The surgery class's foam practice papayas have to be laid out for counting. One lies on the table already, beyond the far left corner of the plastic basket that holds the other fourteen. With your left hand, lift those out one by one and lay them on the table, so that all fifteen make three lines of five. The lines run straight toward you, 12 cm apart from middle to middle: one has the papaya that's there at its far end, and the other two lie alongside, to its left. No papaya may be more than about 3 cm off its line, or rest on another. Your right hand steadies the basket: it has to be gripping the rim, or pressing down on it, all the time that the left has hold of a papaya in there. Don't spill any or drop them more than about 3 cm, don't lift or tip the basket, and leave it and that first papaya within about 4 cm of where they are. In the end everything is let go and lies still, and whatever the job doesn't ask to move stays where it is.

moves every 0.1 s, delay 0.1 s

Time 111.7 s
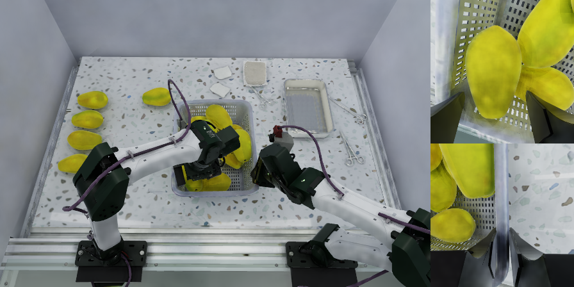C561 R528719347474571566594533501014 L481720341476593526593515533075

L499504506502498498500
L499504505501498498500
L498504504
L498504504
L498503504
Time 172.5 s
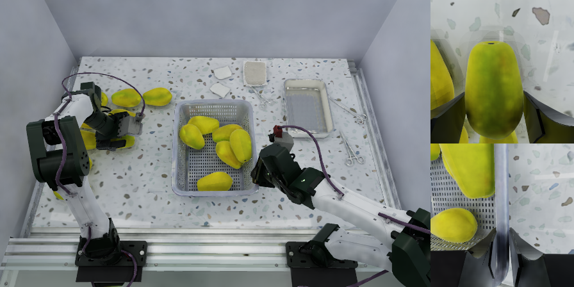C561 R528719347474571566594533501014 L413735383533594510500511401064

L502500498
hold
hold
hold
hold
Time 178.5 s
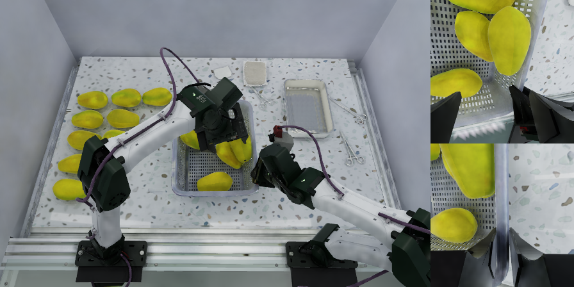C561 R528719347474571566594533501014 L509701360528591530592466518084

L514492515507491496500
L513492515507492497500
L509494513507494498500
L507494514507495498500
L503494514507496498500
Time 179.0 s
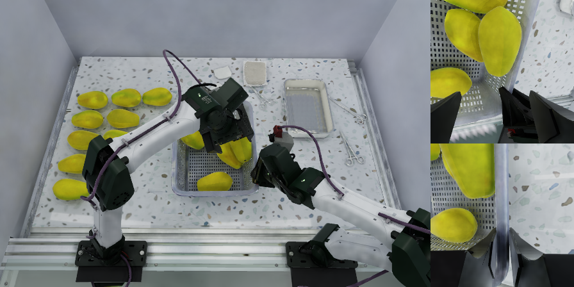C561 R528719347474571566594533501014 L512700361529591531590464522084

L503494514508496499500
L503494514508497499500
L503494514508497499500
L503494512507498498500
L503495509505498498500
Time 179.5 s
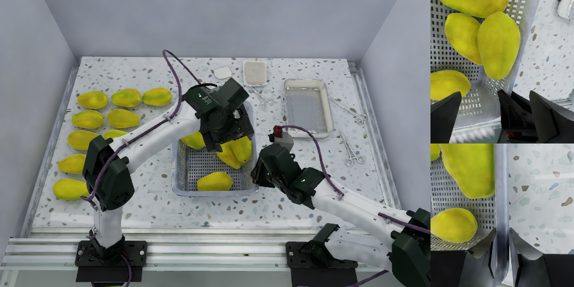C561 R528719347474571566594533501014 L512699363528589535590463523084

L502496505503499499500
L500498502
hold
hold
L500499498
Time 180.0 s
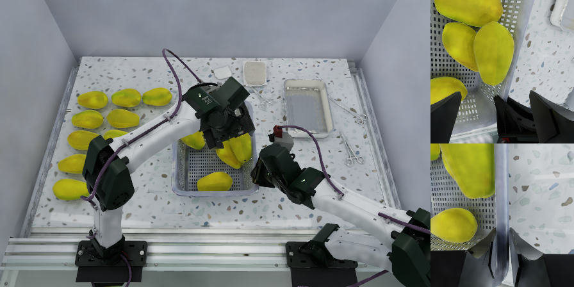C561 R528719347474571566594533501014 L513699365528588538589461523085

L500499498
L500499498
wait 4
L504513500501499497500
L508526501503498495500
L511533501504497494500
L513529504504498494500
L516516511506498493500
L515510515506498494500
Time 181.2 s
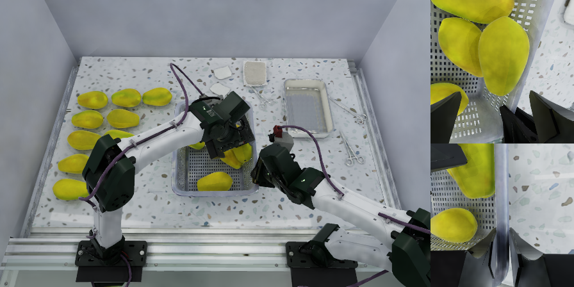C561 R528719347474571566594533501014 L515710363529588538588460524084

L511514512504498496500
L506518508
L504523506
L503525505
L503525505
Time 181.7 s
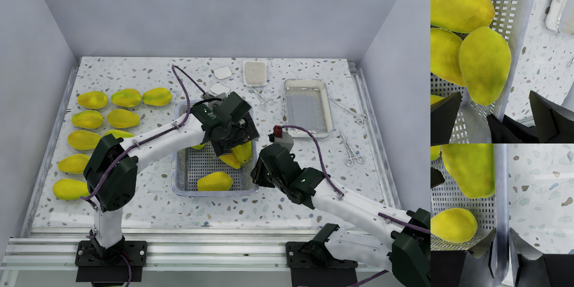C561 R528719347474571566594533501014 L519710366535584543585453523085

L502524504
L502524504
L501522503
L500520502
L498518501
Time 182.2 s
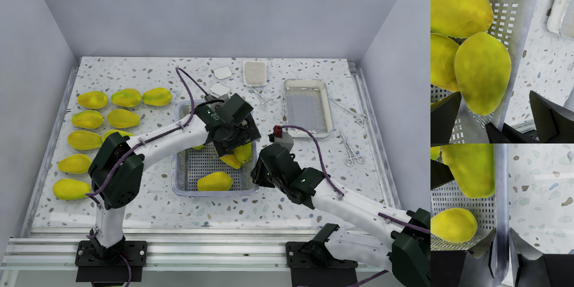C561 R528719347474571566594533501014 L520713367534584543585453523085

L498516501
L498517501
L499515501
L499510500
L499503501
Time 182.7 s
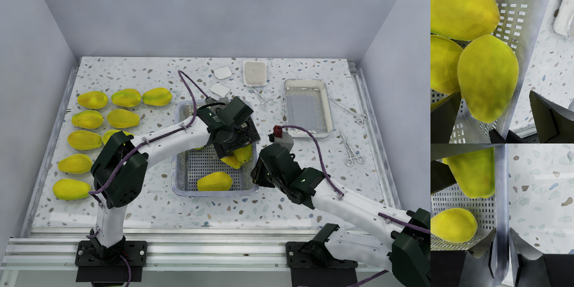C561 R528719347474571566594533501014 L520718368532585542586455524085

L499498501
L500497500
L499498500
L499497499
L499497499
L499498499
L499498499
L500498499
L500498499
L500498500500500500460
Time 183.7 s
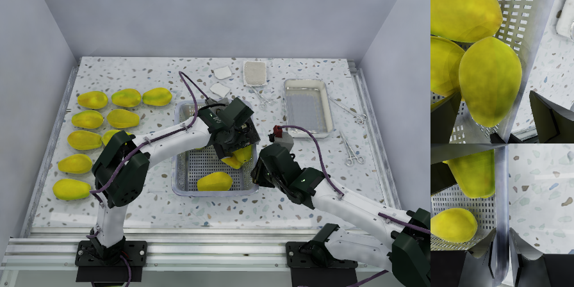C561 R528719347474571566594533501014 L520718368532585542586455524085

L500497500500500500460
L500497500500500500461
L503498499500501499475
L503498499500501499475
L503498499500501499475
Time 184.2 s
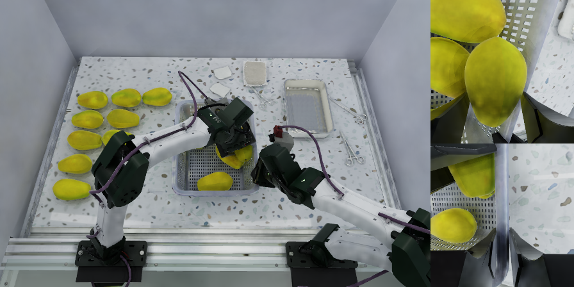C561 R528720347475571566594533501014 L519718368531585543586456524061

L498485497
L493471494
L479460492501506502490
L467449491503512504490
L458450492506517506490
L451459494507520508490
L455476497505518509490
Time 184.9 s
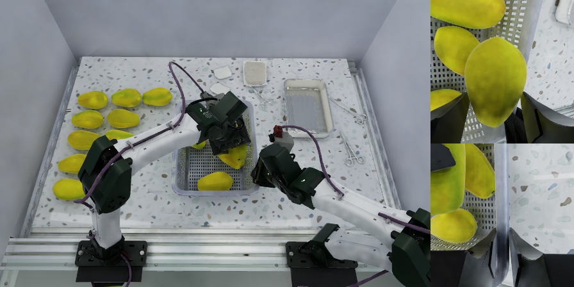C561 R528720347475571566594533501014 L511704364534584542590458513061

L452491494504519511490
L450501491502521513490
L455503490501519512490
L453497492503520511490
L453493493504521510490
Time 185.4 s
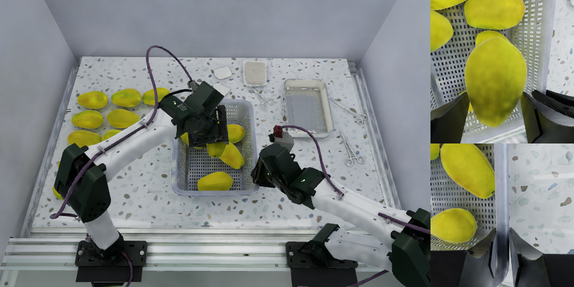C561 R528720347475571566594533501014 L496701364532586540594468494061

L457495492503519509490
L454495492503520510490
L453497491504522510490
L458500490502520510490
L455501490503521510490
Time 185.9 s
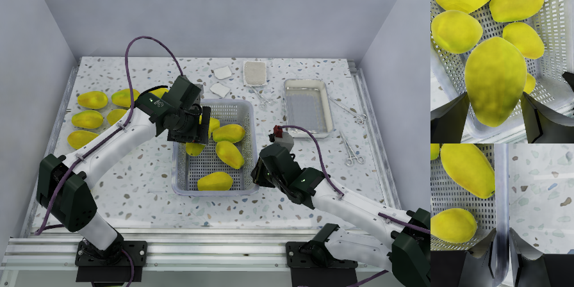C561 R528720347475571566594533501014 L481699363532587538594478473061

L455501491503522510490
L459504490502520508490
L456505490502521509490
L456507490503523508490
L462508490502521508490
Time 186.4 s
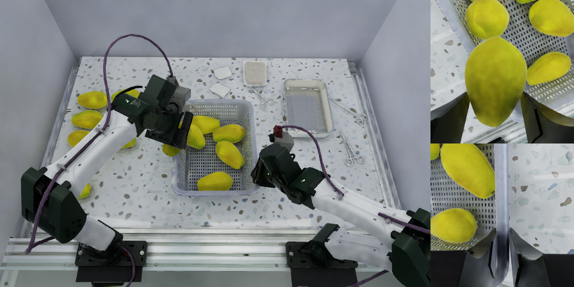C561 R528720347475571566594533501014 L466699362531588536588488454061

L460511490502522508490
L460513490502523508490
L465513490501521506490
L462515490502522507490
L463516491503524506490
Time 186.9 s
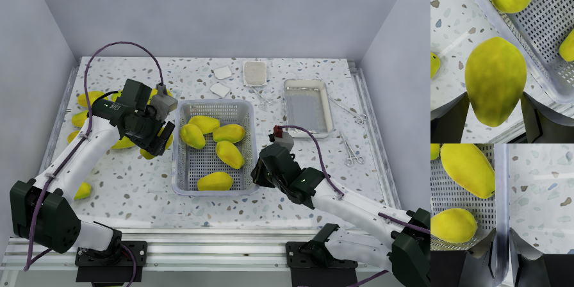C561 R528720347475571566594533501014 L451703360529590533578498437061

L468516491502522505490
L466517492503523505490
L466517493503525505490
L470516492503522504490
L468516493503523504490
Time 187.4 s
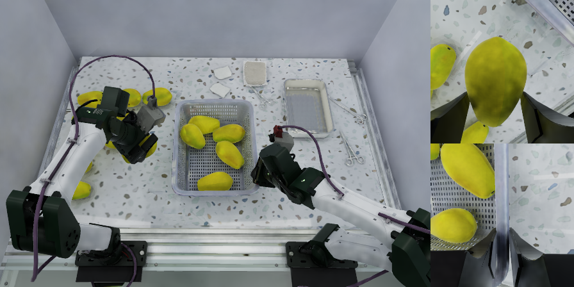C561 R528720347475571566594533501014 L436709359528591530563506422061

L468517492504525504490
L472515493503523503490
L470518492503524504490
L471520494504525504490
L476520493502523502490
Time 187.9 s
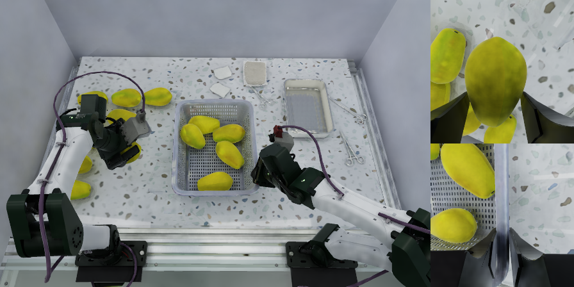C561 R528720347475571566594533501014 L423715358527592528543514411061

L477526495502523502490
L482528499503523502490
L484532499502522501490
L489531500501518500490
L494526503502515499490
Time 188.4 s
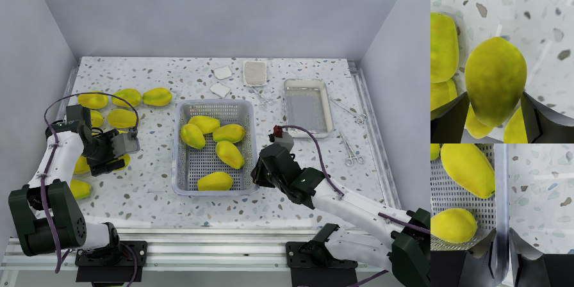C561 R528720347475571566594533501014 L413723356527593524523518404061

L499523504502511498490
L501521502501508497490
L501516500500506497490
L502515499499504496490
L503515498499503496490
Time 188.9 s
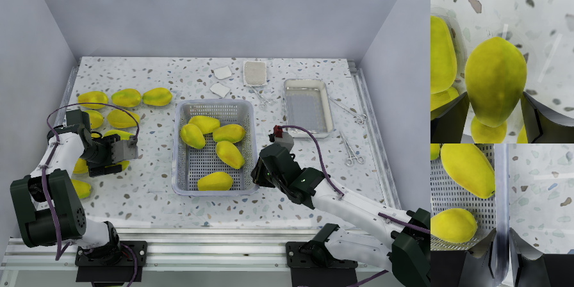C561 R528720347475571566594533501014 L412728358527593524514521403061

L504517497498502495490
L504518496497501495490
L504516497497501495490
L504512496498501495490
L504510495498501495490
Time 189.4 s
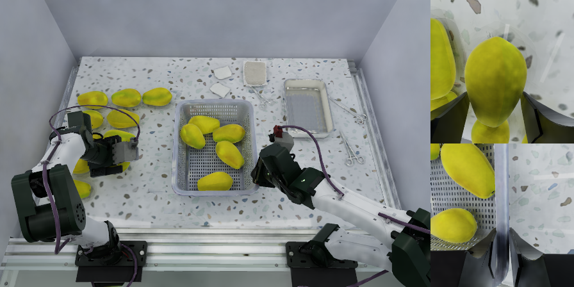C561 R528720347475571566594533501014 L412731360527593524512522403061

L504508494497501495490
L504507494497501495490
L504507494497501495490
L504507493497500495490
L504507494497500496490
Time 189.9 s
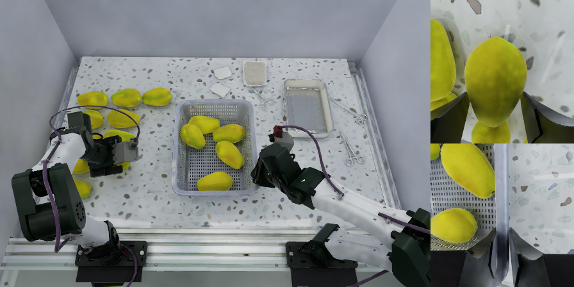C561 R528720347475571566594533501014 L412732360528593524513522403061

L504505494498500497490
L504503496
L502501497
L501501498
L501501498
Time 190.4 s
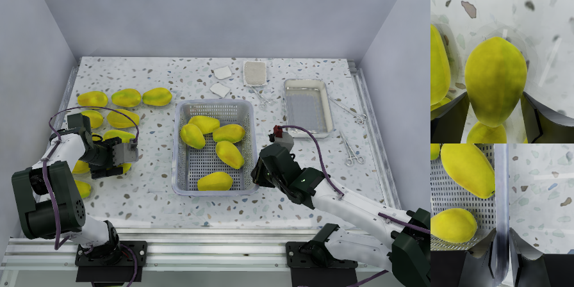C561 R528720347475571566594533501014 L413733359531592523513520403061

L500500498
L500500498
L500500498
L500500498
L500500498
L500500498
L500501498
L500500498
L500500498499500500514
L500500498499500500513
L500500498499500500512
hold
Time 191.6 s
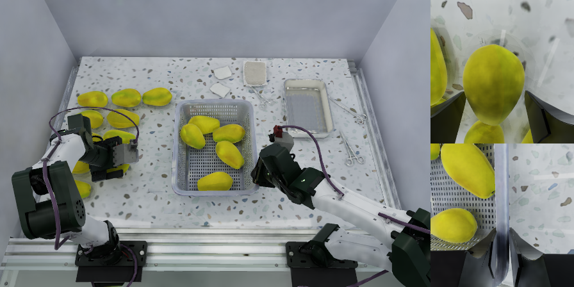C561 R528720347475571566594533501014 L413734358531592522513519403073

L499498504
L499498504
L499498504
L499498504
L499498504
L500485501
L500471498
L512456498501505501500
L523445498501510501500
L539449498500515500507
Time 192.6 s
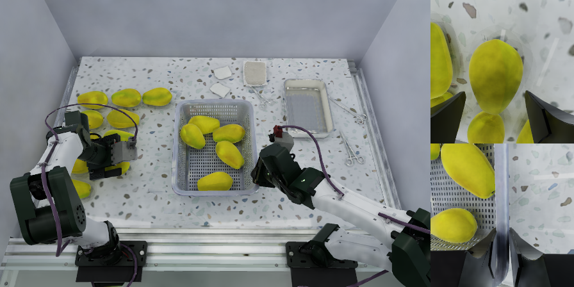C561 R528720347475571566594533501014 L413727358531592523512520403073

L551458495497519499507
L552470494495517499506
L548475495495515499500
L540480497496511499500
L538484499496510499500
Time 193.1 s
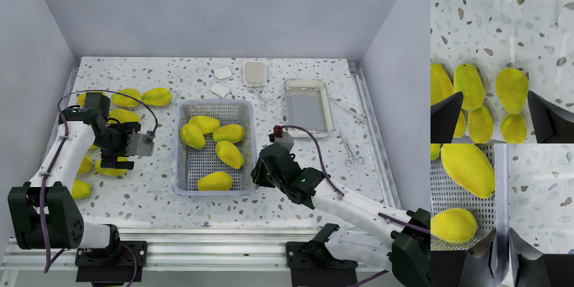C561 R528719347475571566594533501014 L433710359536592516486522404080

L540487501496511499500
L539489502496510499500
L542489503497511499500
L543490503498511498500
L541491503498511498500
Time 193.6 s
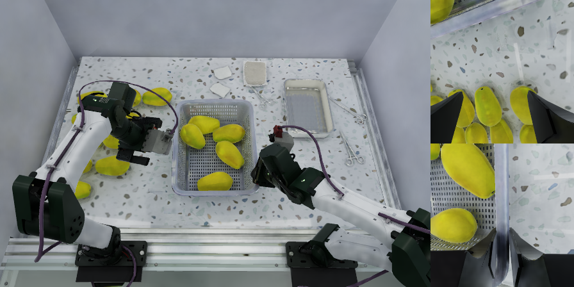C561 R528719347475571566594533501014 L448706361539592508471521407080

L544492504498511497500
L545494505498511497500
L544495505499511497500
L546497504499512496500
L547499504499512496500
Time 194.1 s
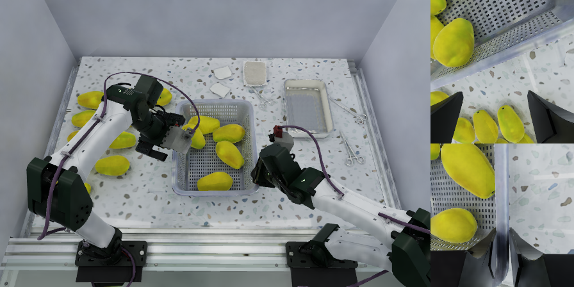C561 R528719347475571566594533501014 L463704363541591502456522413080

L545499505500511496500
L548503505500512496500
L549505506501513495500
L547505507502513494500
L549509509503513493500
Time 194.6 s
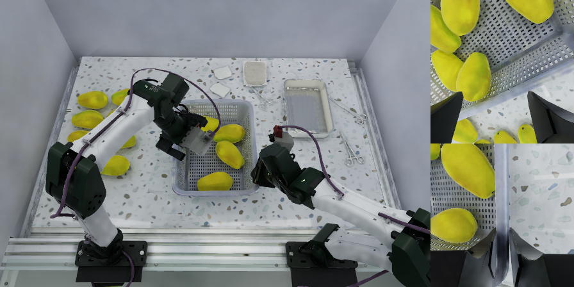C561 R528719347475571566594533501014 L479706364543590494444521420080

L548511509503514493500
L547511510504513493500
L538507508504511494500
L532507507504509494500
L528505506504508494500
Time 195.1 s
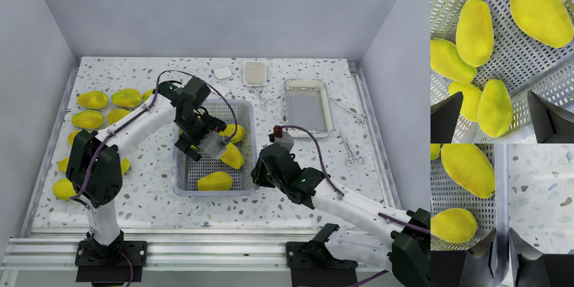C561 R528719347475571566594533501014 L491711365545588488436523427080

L528505507504508493500
L527506506503508494500
L525505505503507494500
L523503505503506495500
L522502504503506495500
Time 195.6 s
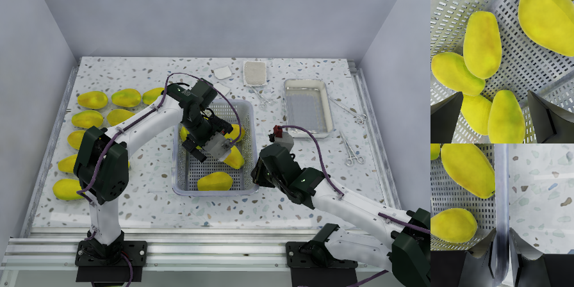C561 R528719347475571566594533501014 L495714366547587487432526431080

L522502504503506495500
L521503504503506495500
L519502504502505496500
L516501503502504496500
L515499503502504496500
